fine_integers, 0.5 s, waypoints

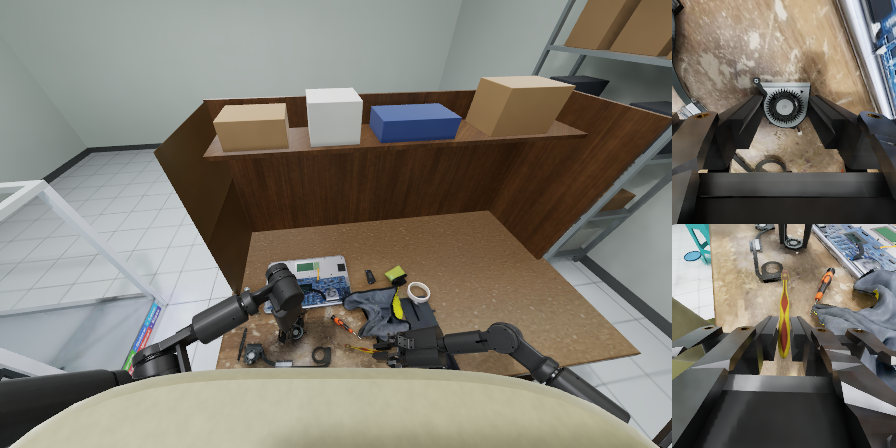R 369 -133 60, 15 70 -70, 98 -20 0, 13. L 447 141 18, 0 -1 -100, 88 -47 0, 49. Base. Camera 117 0 833, 73 0 -68, 0 -100 0
36915,-13307,6027,-19502,-15868,-8278,1332,44748,14099,1839,26882,16153,-140,4870,0,0,0

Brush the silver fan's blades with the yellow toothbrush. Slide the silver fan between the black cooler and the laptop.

36892,-13350,5999,-19598,-15788,-8324,476,45504,17327,1635,23941,20332,-105,3839,-24,-4,10
